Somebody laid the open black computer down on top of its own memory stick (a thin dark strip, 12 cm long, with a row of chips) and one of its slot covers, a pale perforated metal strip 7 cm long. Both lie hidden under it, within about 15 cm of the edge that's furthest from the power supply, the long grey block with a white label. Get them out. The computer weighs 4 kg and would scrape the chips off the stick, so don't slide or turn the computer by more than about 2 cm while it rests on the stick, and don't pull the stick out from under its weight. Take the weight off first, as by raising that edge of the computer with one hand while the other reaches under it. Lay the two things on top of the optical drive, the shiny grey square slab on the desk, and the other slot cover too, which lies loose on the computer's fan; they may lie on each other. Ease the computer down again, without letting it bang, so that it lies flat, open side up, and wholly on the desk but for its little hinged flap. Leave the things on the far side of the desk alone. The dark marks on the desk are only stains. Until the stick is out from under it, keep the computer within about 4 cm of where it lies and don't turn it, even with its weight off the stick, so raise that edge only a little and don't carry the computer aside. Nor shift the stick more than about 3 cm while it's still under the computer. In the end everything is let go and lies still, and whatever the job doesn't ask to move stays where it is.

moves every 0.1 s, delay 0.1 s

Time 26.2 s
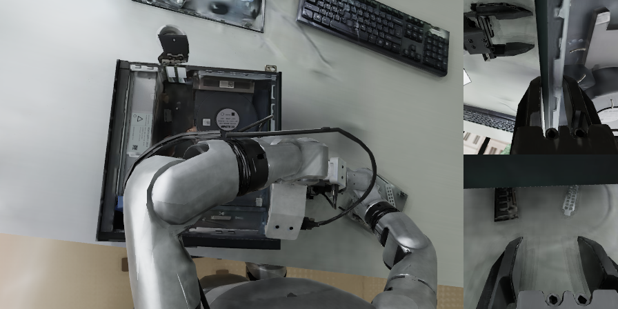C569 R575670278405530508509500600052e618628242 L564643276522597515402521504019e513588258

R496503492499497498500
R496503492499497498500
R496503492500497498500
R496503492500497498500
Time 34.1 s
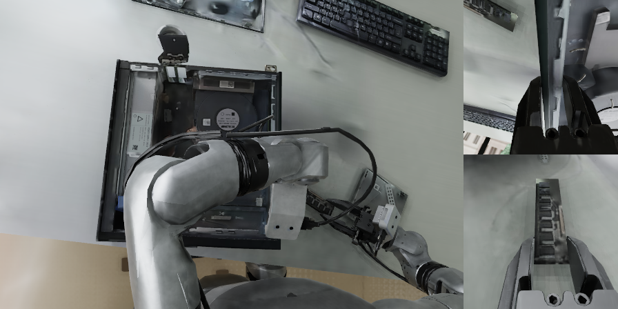C569 R605668262421538548552503585030e632615222 L564643276522597515402521504019e513588258

R536495497503523500500
R536496496502523500500
R537496496502523499500
R537497495501522499500
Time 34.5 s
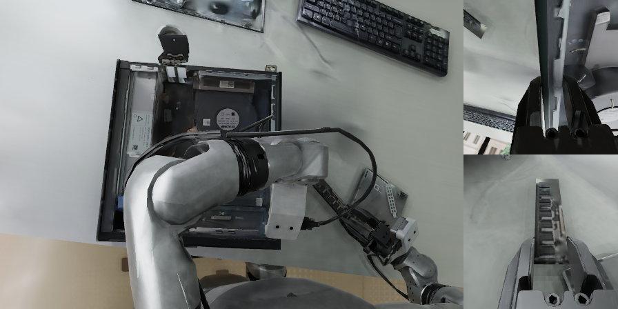C569 R616667261437537568574503567030e633615216 L564643276522597515402521504019e513588258

R536497495502522499500
R536498494501523499500e499499480
R535498492501523499500e498499479
R533498494501521499500
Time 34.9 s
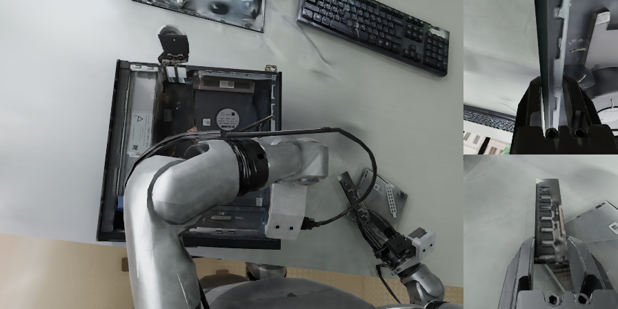C569 R629667259459537583590502544030e633614211 L564643276522597515402521504019e513588258

R522497499502513499500
R520499496501511499500
R519501494500510499500
R519502492499510499500
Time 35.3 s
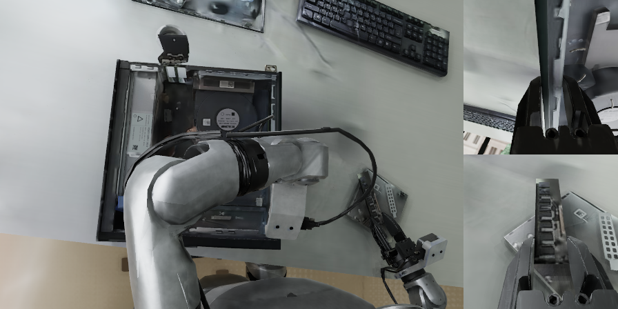C569 R636666258473535590596501528030e632614207 L564643276522597515402521504019e513588258

R517502493499509499500e497501488
R512501494499506499500e497501488
R509502496
R508502499
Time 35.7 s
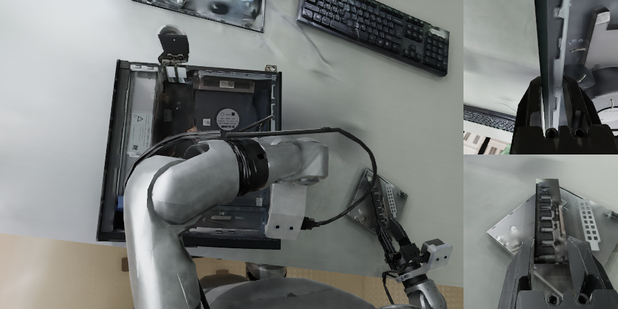C569 R641667257483535592598502518030e631615204 L564643276522597515402521504019e513588258

R508505495
R508505494
R510504494
R508503495
